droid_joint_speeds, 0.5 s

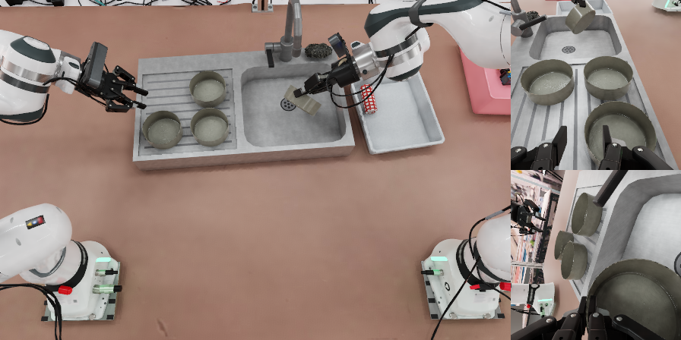R joints -4 30 32 -118 71 132 -59, 479 -90 173, -17 86 -48, 35 -40 -84, 7. L joints 27 4 -28 -141 -60 122 135, 452 362 188, -2 -77 -63, -100 2 0, 43. Camera -99 33 1037, 36 1 -93, 0 -100 -1

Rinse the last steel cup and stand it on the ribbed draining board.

[-0.11, 0.07, 0.01, -0.02, 0.18, -0.25, 0.42, 1.00, 0.00, 0.00, 0.00, 0.00, 0.00, 0.00, 0.00, 0.52]
